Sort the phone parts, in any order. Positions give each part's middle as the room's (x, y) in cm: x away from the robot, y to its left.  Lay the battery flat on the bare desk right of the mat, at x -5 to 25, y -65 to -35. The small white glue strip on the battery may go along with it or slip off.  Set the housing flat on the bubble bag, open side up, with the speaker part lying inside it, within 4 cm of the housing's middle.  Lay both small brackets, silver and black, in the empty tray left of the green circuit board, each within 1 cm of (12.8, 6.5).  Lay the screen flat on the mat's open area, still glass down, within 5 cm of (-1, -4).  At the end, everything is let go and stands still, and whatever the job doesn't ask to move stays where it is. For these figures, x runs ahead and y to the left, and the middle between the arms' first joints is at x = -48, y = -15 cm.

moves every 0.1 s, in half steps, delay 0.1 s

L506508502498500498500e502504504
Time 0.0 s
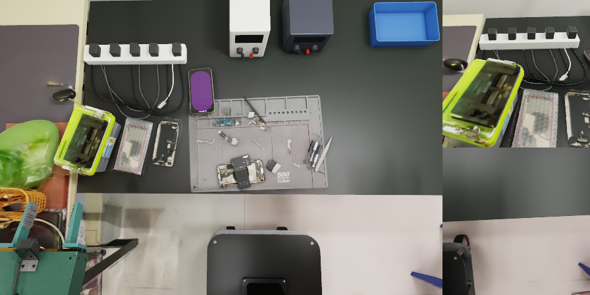C582 R648638255501598522600500494080e666613194 L414629241499534594600503500080e415613101

R502494506 L527522511494500494500e509514519
R502494506 L553546523489500487500e518526537
R502496504 L579564530483502483500e527536554
R502498502 L602576535477502481500e536542570
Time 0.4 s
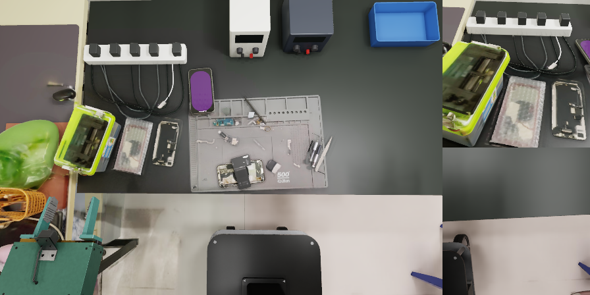C582 R648638255501598522600500494080e666613194 L422638244501542591600496500080e417616106

L624578539473504479500e542544584
L640572539471506482500e547542597
L648562536469506486500e552536607
L649548530468506492500e556528613
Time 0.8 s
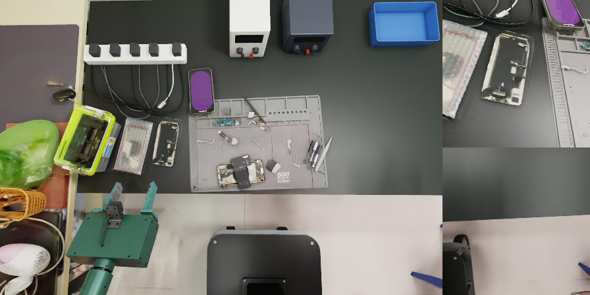C582 R648638255501598522600500494080e666613194 L449657251511561578598482501080e426624124

L643530528472508499500e558518615
L629514523476508505500e558506613
L609498522479504511500e556498611
L585484520483502515500e553488605
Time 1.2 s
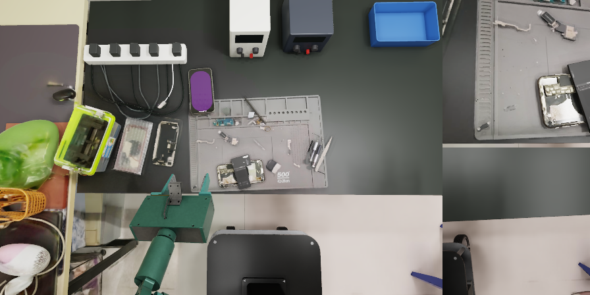C582 R648638255501597522600500494080e666613194 L477665255513578562598482502080e438628148

L563472519487500517500e547482595
L545468518491498518500e542480580
L529466518497498516500e533480562
L517470513499498512500e524484543
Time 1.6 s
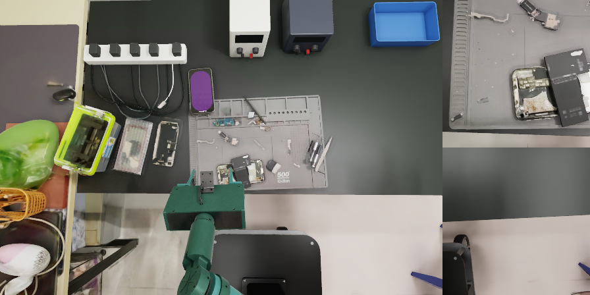C582 R648638255501597522600500494080e666613194 L489662258502585553600495504080e448625166

L512478509500500506500e515490527
L508488506e505496510
L504492504
L504492502
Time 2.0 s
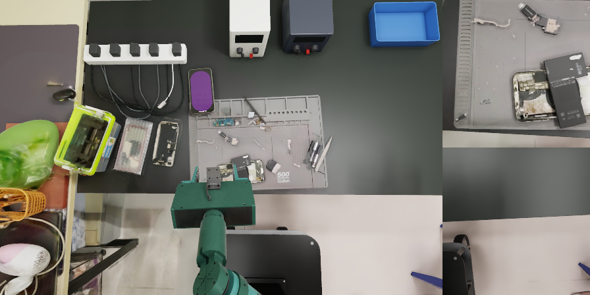C582 R648638255501597522600500494080e666613194 L491659259498586552600499505080e451623172

L504494502
L502494504
L502494504
L502496502
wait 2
L512504501e502498504
L542518496496506498500e505494516
L575536490490512495500e507488528
L591554485486512493500e510482543
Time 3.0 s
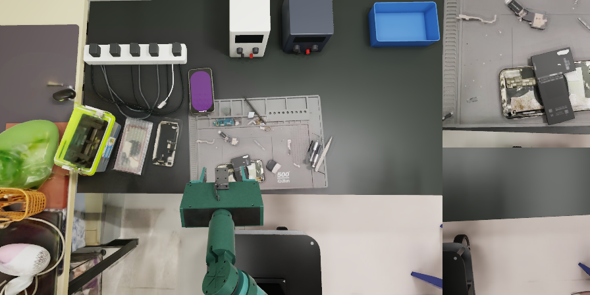C582 R648638255501597522600500494080e666613194 L497662258501587550600498502080e452621175

L591570477482508493500e511478549
L575580476480502497500e513472555
L547584478478496501500e515468559
L517582487480486503500e513466557
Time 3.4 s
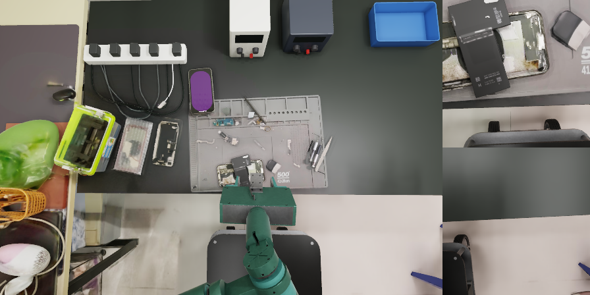C582 R648638255501597522600500494080e666613194 L516678252506593537600494498080e455616185

L490576499482478505500e511466551
L471560513486474505500e512466547
L465542520492474504500e508472538
L469526522496478502500e507478526
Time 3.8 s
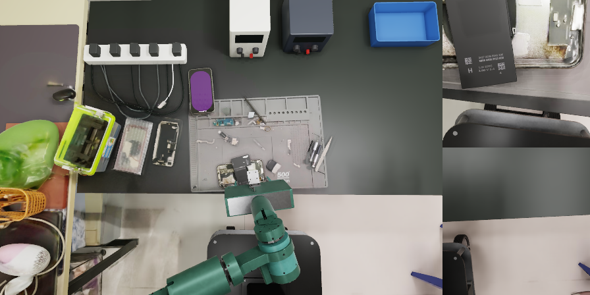C582 R648638255501597522600500494080e666613194 L514693252498597525599498516080e458609195

L479514517498486502500e505486516
L492504508e504492506
hold
hold
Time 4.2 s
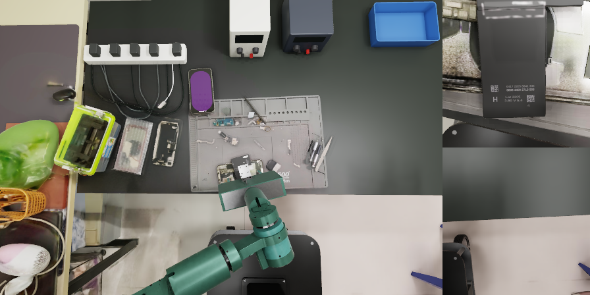C582 R648638255501597522600500494080e666613194 L509696255494597523597500525080e458607199

hold
hold
L500502500500498500476
L498506500498498500476
L496508502500498500485
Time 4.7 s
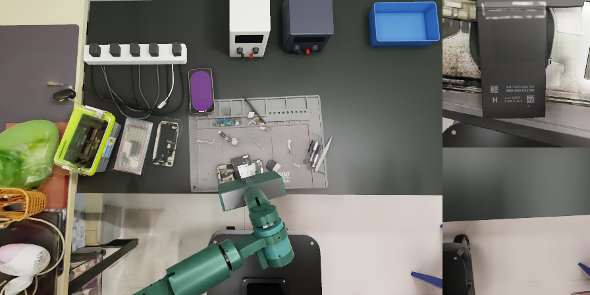C582 R648638255501597522600500494080e666613194 L509697255494597523597500526066e458607199

L498508502500498500495
L496508500
L498508500
L500510500e498494508
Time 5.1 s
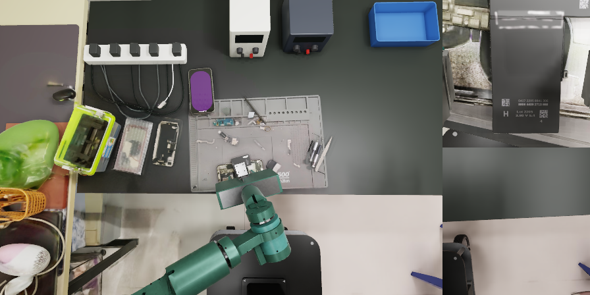C582 R648638255501597522600500494080e666613194 L508698256493597523596500527058e458606199

L500508500e497494510
L498508502
L498508500500498500500
L498504500
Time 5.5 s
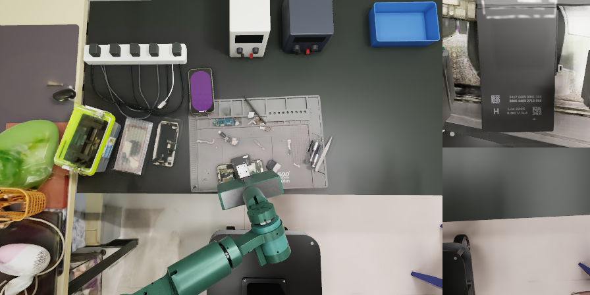C582 R648638255501597522600500494080e666613194 L508700255494597522596500526058e459606199

hold
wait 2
L502504500
L502508498
L502508498
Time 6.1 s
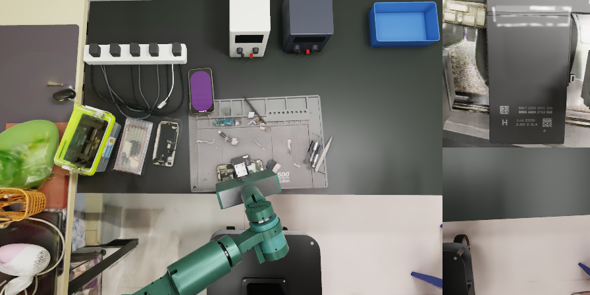C582 R648638255501597522600500494080e666613194 L507701256493597522596500528058e459606199

L502506498
L500504498
hold
L500502500500500500469
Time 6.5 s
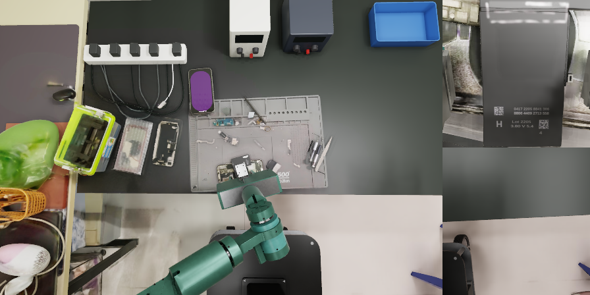C582 R648638255501597522600500494080e666613194 L508702256493597523596500528058e460605199

L500502500500500500469e496496508
L500500500500500500478e494496508
L500500500500498500489
L500500500500500500490
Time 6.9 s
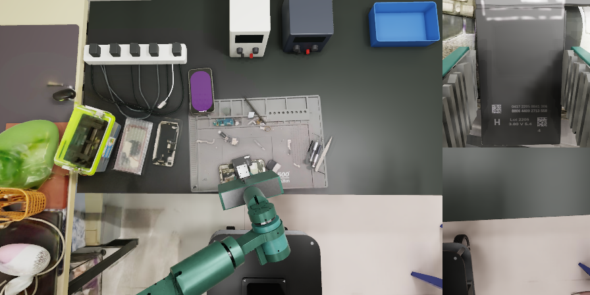C582 R648638255501597522600500494080e666613194 L509702255494597522596500527037e460605199

L500500500500500500490
L500490500
L500478500500502500490
L500476502500510500490
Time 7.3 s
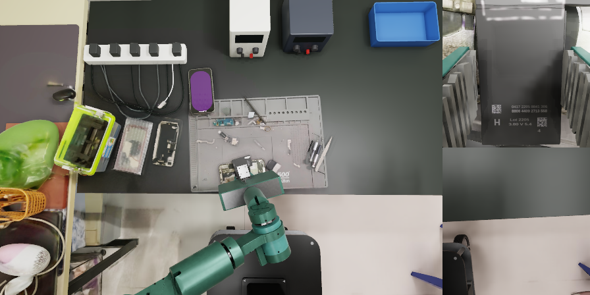C582 R648638255501597522600500494080e666613194 L509701254494597522596500527037e459605200

L500476502500516500490
L510484501502524500490
L518490503504528498490
L522494501502528498490e489492515
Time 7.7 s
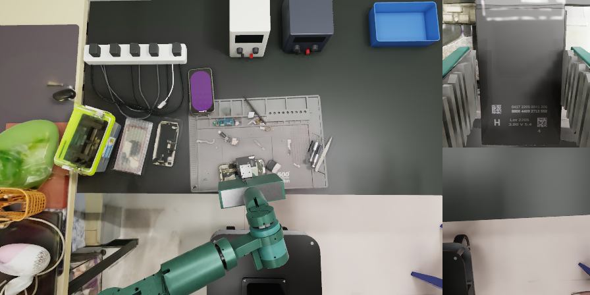C582 R648638255501597522600500494080e666613194 L511696255498597524599499512037e455605202

L524498501502526500490e495490516
L524496503504526500490
L524496501502528498490
L524498501502526498490
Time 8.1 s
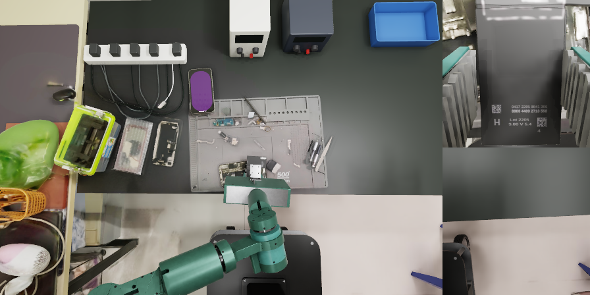C582 R648638255501597522600500494080e666613194 L516695255504597526600498491037e454604204

L524498501502526498490
L526498501502528498490
L526498501504526498490
L524498501504526500490
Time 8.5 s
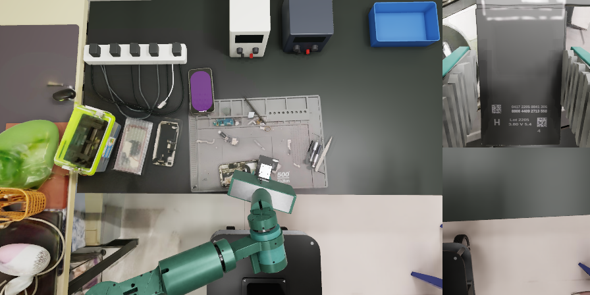C582 R648638255501597522600500494080e666613194 L522695256511596526595497470037e453603205

L524498501502526500490
L526496499502526498490
L524496499502526498490
L524498501502526498490
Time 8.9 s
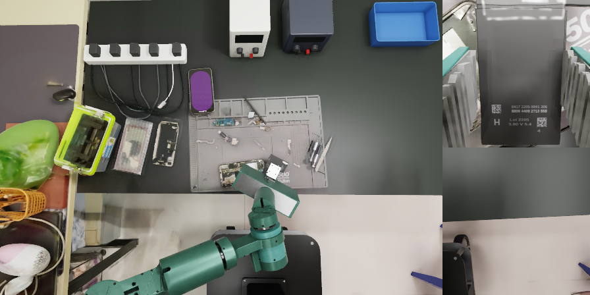C582 R648638255501597522600500494080e666613194 L527694256517595526587498451037e454602206

L526498501502528498490
L526498501502528500490e509482513
L524498501502526500490e511482513
L524496501502526498490
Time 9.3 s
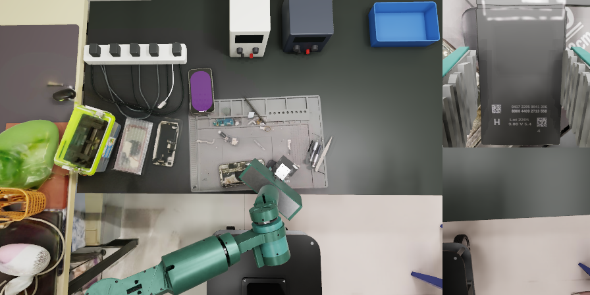C582 R648638255501597522600500494080e666613194 L532694257523595523574498433037e456600208

L524496499502526498490
L526496499502526498490
L526496501502526498490
L526496501504522492490
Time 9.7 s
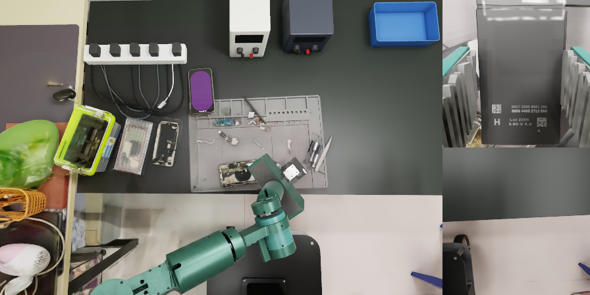C582 R648638255501597522600500494080e666613194 L537693257529594519558499419037e458598208

L526496499507518486490
L514498501505510490490
L510500501505508488490
L516498501507510484490
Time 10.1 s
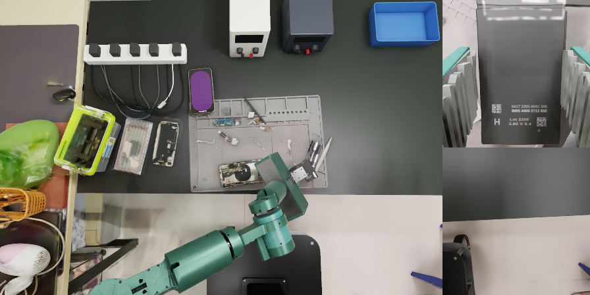C582 R648638255501597522600500494080e666613194 L543692257539590519548498412037e457598208

L512498501505508486490
L512498501505508486490
L514498501507508486490
L512500499505508488490e488500505
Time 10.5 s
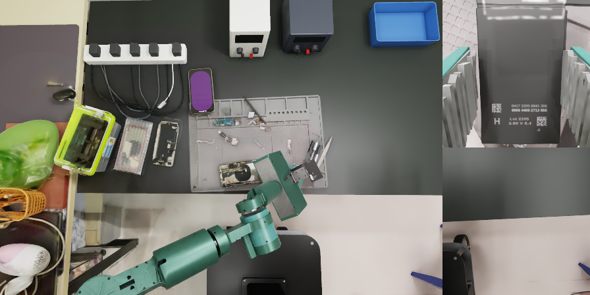C582 R648638255501597522600500494080e666613194 L546691257550584521541498409037e453601209

L510500499503508490490e492498508
L508498502505506490490
L510498501505504490490
L508500498502504492490
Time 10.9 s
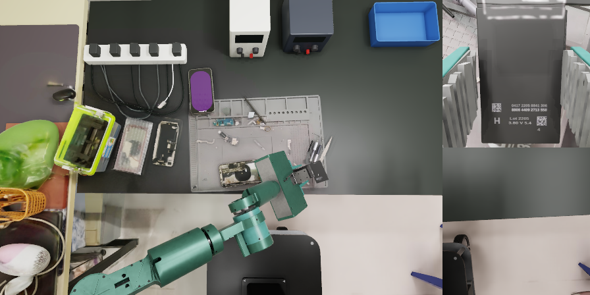C582 R648638255501597522600500494080e666613194 L549690257559578521535498406037e450601209

L508500498502506492490
L508500498502506492490
L506500500500504494490
L506498500500504494490
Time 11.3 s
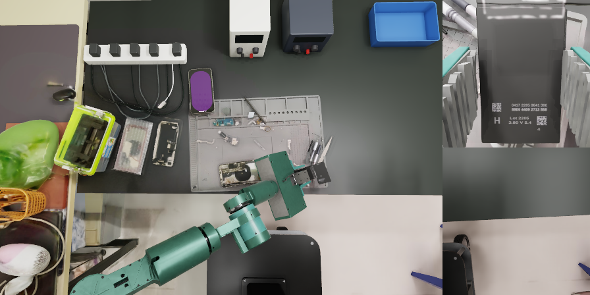C582 R648638255501597522600500494080e666613194 L551690257564574519531498405037e450602208

L508498498502504492490
L510498499503504490490
L510500499503504490490
L510498499500502492490
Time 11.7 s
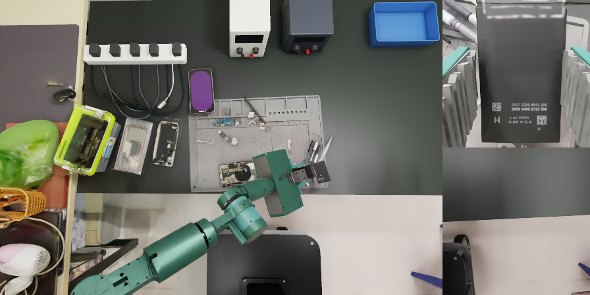C582 R648638255501597522600500494080e666613194 L552690258569570519527500404037e450603207

L508498498500504492490
L504500498
hold
hold
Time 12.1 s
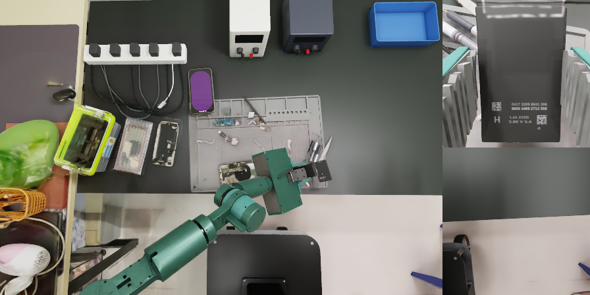C582 R648638255501597522600500494080e666613194 L552690259572567519526500403037e452604205

hold
R496502504500498500500e498500502
R481508509498490502500e492500506
R465516514496478504500e486500507
R447522521496470506500e477500511
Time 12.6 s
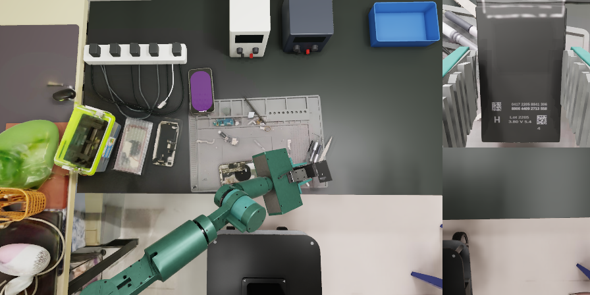C582 R646639256499598521600501500080e665613195 L553690259572567519526500403037e452604205

R431530524496462506500e471500513
R415536526496454508500e465498516
R403540525496448508500e461496518
R393544522498442508500e457494520
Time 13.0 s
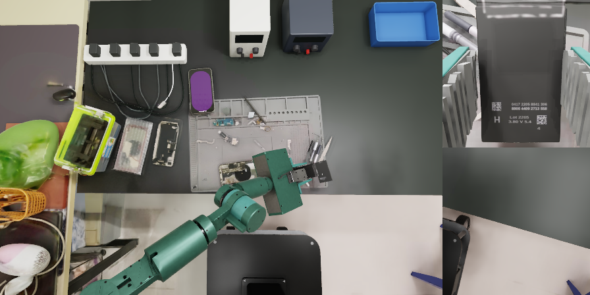C582 R630646261488598515595506532080e658613198 L553690259572567519526500403037e452604205

R383546518498438508500e453492522
R377548512500436508500e451490523
R378550506502436506500e451488521
R380550498504436506500e451486521
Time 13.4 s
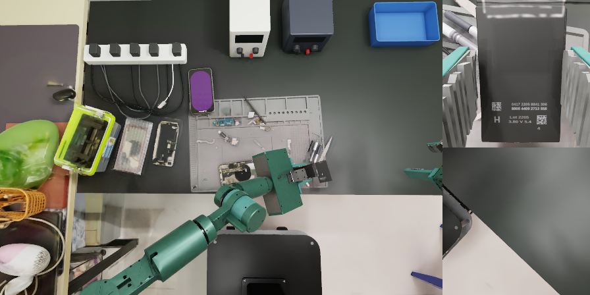C582 R605657264477597505568512573080e648611203 L553690259572567519526500403037e452604205

R384548492506436504500e451484521
R393548486506438502500e453482522
R405546483508442502500e455480520
R417542484508446500500e459482516
